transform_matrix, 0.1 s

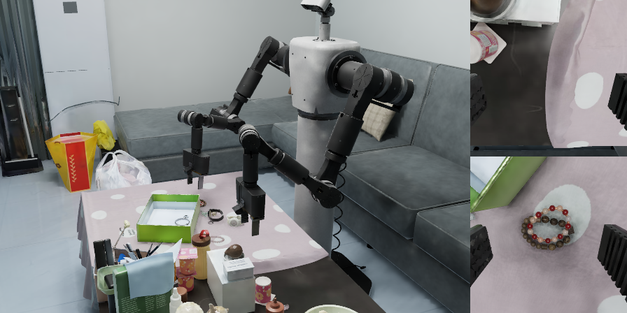R 507 -150 103, 8 5 -100, 36 -93 -2, 70. L 483 432 191, -1 -2 -100, 2 -100 2, 80. Camera 984 1680 916, -32 -88 -34, -94 34 0
right matrix: 0.931 0.355 0.083 0.507 0.352 -0.935 0.050 -0.150 0.095 -0.017 -0.995 0.103; gripper: 0.070
left matrix: 1.000 0.023 -0.007 0.483 0.023 -1.000 -0.016 0.432 -0.007 0.016 -1.000 0.191; gripper: 0.080

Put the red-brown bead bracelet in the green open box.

right matrix: 0.933 0.350 0.081 0.505 0.347 -0.937 0.050 -0.151 0.093 -0.019 -0.995 0.096
left matrix: 1.000 0.024 -0.007 0.483 0.024 -1.000 -0.016 0.432 -0.007 0.016 -1.000 0.191
